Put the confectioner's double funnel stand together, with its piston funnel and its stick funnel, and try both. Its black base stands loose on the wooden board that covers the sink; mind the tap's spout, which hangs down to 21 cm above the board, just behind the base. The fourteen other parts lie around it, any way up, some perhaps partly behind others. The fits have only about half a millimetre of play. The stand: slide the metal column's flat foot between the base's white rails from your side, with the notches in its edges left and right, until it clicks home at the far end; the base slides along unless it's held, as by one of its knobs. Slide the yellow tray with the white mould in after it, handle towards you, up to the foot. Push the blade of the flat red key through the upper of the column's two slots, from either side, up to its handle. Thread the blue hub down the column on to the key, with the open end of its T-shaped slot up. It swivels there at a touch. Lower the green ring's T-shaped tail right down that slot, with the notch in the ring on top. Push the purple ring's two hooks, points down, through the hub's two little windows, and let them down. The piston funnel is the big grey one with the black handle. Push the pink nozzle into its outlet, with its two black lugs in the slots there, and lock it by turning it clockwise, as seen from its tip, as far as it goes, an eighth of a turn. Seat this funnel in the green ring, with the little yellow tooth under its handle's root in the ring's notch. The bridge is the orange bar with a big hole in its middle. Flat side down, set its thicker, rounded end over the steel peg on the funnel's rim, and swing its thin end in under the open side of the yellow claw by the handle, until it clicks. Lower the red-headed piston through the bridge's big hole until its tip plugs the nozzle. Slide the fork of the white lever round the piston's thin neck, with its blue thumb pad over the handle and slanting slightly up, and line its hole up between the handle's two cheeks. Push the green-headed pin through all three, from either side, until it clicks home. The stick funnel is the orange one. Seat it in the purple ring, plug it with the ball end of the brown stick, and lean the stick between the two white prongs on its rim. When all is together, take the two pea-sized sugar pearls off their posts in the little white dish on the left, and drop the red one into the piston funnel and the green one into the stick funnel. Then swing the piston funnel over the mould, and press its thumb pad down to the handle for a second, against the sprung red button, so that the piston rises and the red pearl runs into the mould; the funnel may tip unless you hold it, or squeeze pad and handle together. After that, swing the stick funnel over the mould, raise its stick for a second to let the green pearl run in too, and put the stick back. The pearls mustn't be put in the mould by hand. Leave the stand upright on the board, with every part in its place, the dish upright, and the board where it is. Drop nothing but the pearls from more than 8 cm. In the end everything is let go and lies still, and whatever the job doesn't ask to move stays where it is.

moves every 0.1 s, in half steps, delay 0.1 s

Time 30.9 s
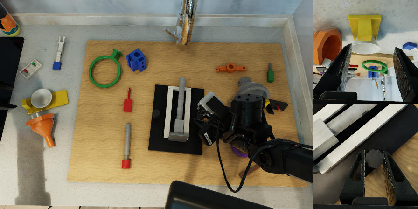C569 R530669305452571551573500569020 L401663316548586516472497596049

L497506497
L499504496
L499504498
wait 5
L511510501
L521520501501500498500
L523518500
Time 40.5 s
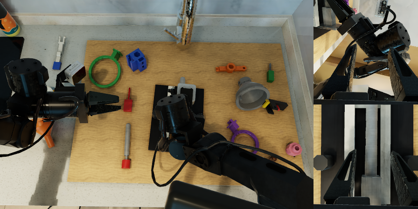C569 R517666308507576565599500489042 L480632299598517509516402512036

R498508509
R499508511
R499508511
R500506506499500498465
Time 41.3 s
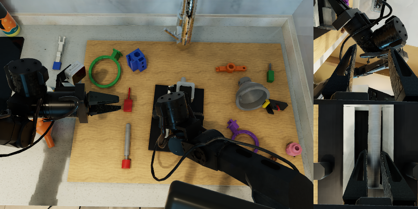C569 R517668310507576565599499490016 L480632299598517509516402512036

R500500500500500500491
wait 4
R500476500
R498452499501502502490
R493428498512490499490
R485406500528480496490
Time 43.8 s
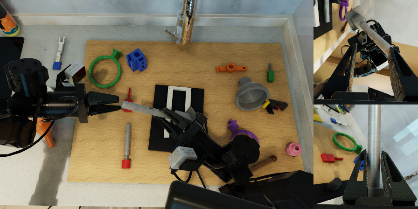C569 R502636297418489557544424548016 L480632299598517509516402512036

R487482489553456488490 L521504502
R487486491551458488490 L543506505
R488490493547462489490 L568510504
R488490493543464490490 L581514507
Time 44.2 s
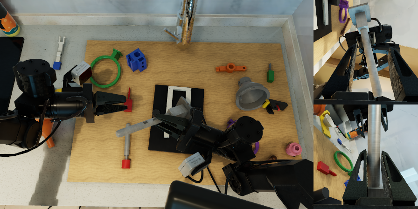C569 R499637293404484523522407530016 L487633300598518510517402512036

R491490496533474493490 L578516504
R494488500524482498490 L569516504
R496486501515490500490 L553512504
R499486502507496502490 L540510504
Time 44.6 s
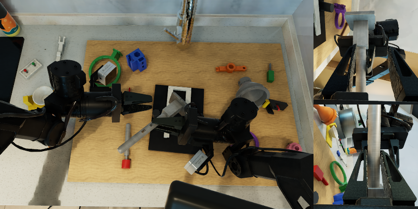C569 R498638292401486506515403518016 L500635301598517509516402511036

R501484502507500502490 L521506502
R500484500507500502490 L509504502
R501484502
R500484500
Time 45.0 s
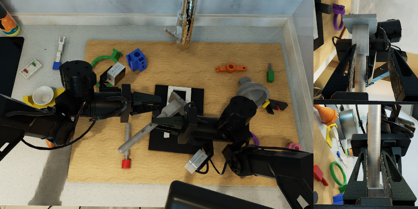C569 R498638292401486506515403517016 L503636301598517509516402512036

R500484500
R500488500
R498492501
R498496499
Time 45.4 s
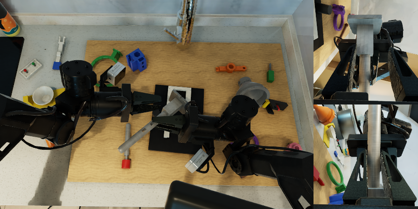C569 R498636292401485506516402515016 L503636301598517509516402512036

hold
hold
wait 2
L514506496499498496500
L523512494
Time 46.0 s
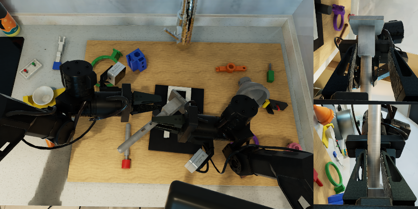C569 R498636292401485505516402515016 L504635302598516510515402511036

L522518488498498499500
L518516491
L520510488
L522508488
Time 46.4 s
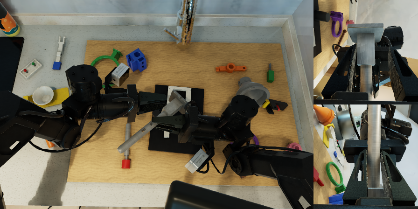C569 R498636292401485506515402515016 L507637303598516514514402511036

L521506486497506497500
R496496499 L521506486497506497500
R493496496 L522508484496506499500
R490496494 L524508483496506499500
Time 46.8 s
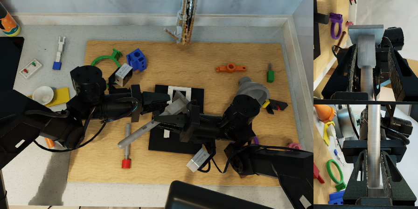C569 R499637293401486507515402515016 L509638303598515515513402511036

R490494494 L520506482496508499474
L505504496498502501473
R505504505 L500500500500500500485
R503504503 L498500501500500500486
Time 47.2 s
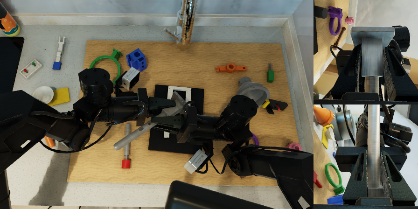C569 R497635291401485505516402514016 L512639300598515511513402514024

L498500501502500499486
L498500501502500499486
hold
hold
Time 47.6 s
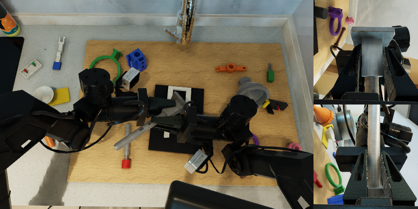C569 R497636291401485505516402514016 L512639300598515511513402514024

hold
hold
R500500500498500499514
R500500500498500499512
R500500500500500500508
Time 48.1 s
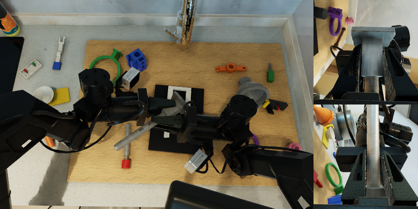C569 R497635292401485505516402514027 L512639300598515511513402513024

R499506498
R499506498
R499506498
R524508498
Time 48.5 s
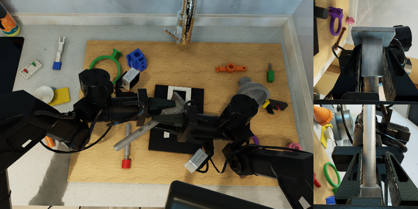C569 R498635291401484505516402514027 L512639300598515511513402513024

R550508495
R572510499496502499500
R576512498
R595520497480508495500 L501500496517500510490
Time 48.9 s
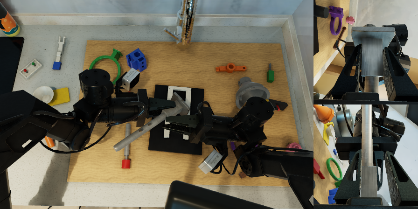C569 R509636291401484505517402515027 L512639300598515511513402514024

R609528495461514494500 L501504487534500520490
R609528497446522492506 L502500483547502529490
R597532498437526490506 L507496479555506533490
R579530499433526489506 L507494479553510535490
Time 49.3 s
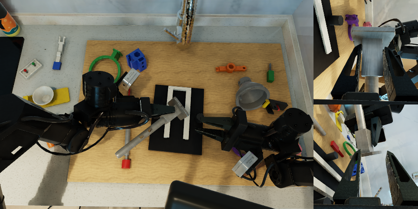C569 R531641292403496525516415550033 L511644297592534517538410477024

R566528499433524489500 L507494481553514535490
R554526502433524491500 L507494481551520536490
R549526505435524491500 L507496481550524538490
R539530506435524491506 L507496481547526537490
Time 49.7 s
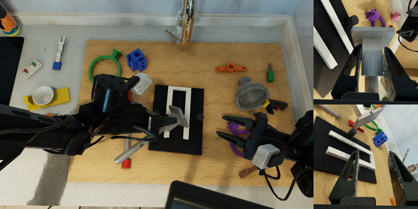C569 R541646292408515537522441578035 L511646294583551520553436445024

R533530508433524491506 L510496483545528537490
R515532510436524493506 L510500483544530538490
R504538515435522491500 L510502483542534538490
R479546522442518493500 L510504483540538539490
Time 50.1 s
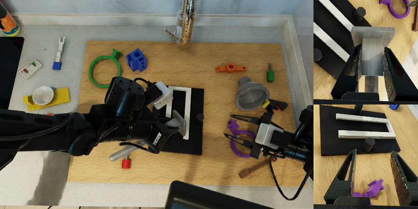C569 R546654295418540540535481592043 L511648291570568522550475417024

R460552529451516495500 L510504483539538537490
R452548523470508498500 L510506483537540538490
R456536520487502499500 L507508481535542538490
R474518511 L508506483533544539490
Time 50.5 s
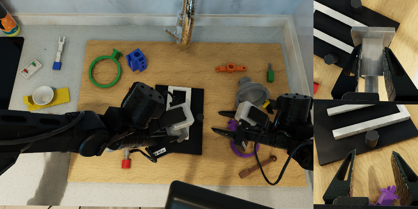C569 R538662300422550537543500590043 L511649288556579524525511404024

R490508503 L508506485531544539490
R499504498 L510508485531546537490
L510510483531548537490
R499502498 L508510483529548540490
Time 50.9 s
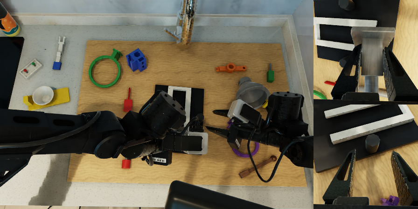C569 R537663301422551536542501591043 L512651285541587527485536408024

L508510483528548540490
L508510485525548539490
L508510483525550539490
L508510483526550541490
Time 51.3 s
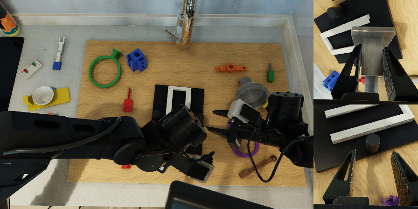C569 R537663301422551536542501591043 L512652283527591533444542429024

L508510483524550541490
L508512483522552542490
L506512484522552542490
L506512484522550542490
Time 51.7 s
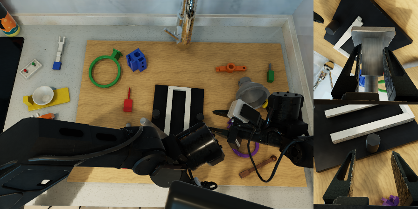C569 R537663301422551536542501591043 L512654280512590541409527468024

L506510484522550542490
L504510484519548538490
L505510486518544536490
L501508489514532529490
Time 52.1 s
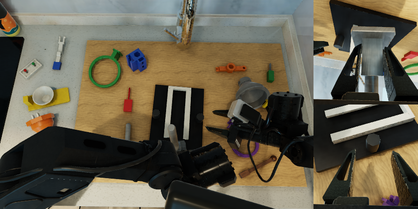C569 R537663301422551536542501591043 L513656278504586550400504501024

L499508488510524522490
L500504494508514512490
L499500498504504505490
hold
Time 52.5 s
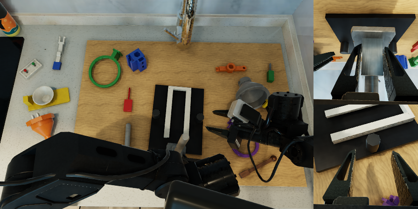C569 R537663301422551536542501591043 L513656277502585552400497510024

hold
hold
hold
R489508505
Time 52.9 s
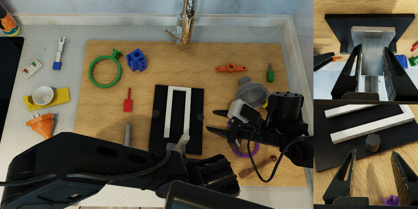C569 R537663301422551536542501591043 L513656277502585553401496510024

R480514510502500499500
R478514510
R479512508
R484508509
